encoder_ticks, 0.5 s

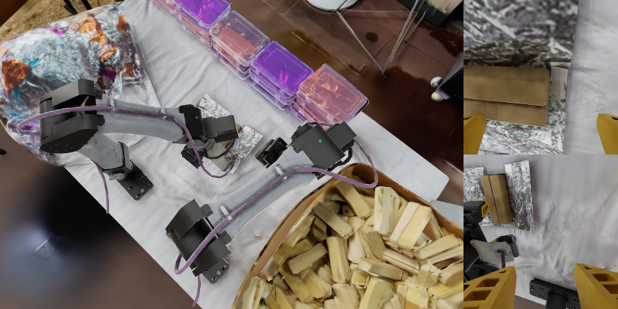R joints -9 96 91 -89 -19 -15, 286 -151 197, -2 33 -94, 9 -94 -34, 46. L joints -34 89 46 -40 -7 52, 231 33 42, 16 4 -99, -98 -9 -17, 90. Camera 98 -202 893, 19 19 -96, 71 -71 0
1943,3144,3086,1032,1829,1877,46,1667,3066,2575,1587,1964,2636,90

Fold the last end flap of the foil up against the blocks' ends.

1942,3144,3086,1032,1829,1877,47,1661,3041,2570,1607,1946,2624,91
